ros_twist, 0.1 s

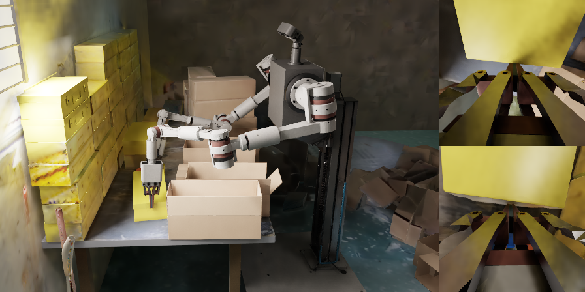R 670 -196 56, 25 30 -92, 94 14 30, 0. L 644 181 85, 6 2 -100, -99 -14 -6, 0. Camera 524 1775 922, -10 -93 -34, -99 11 0

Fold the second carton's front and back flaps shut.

right_twist: {linear: {x: 0.004, y: 0.015, z: 0.004}, angular: {x: 0.00, y: 0.00, z: 0.00}}
right_gripper: {position: 0.000}
left_twist: {linear: {x: 0.012, y: -0.007, z: -0.002}, angular: {x: 0.00, y: 0.00, z: 0.00}}
left_gripper: {position: 0.000}
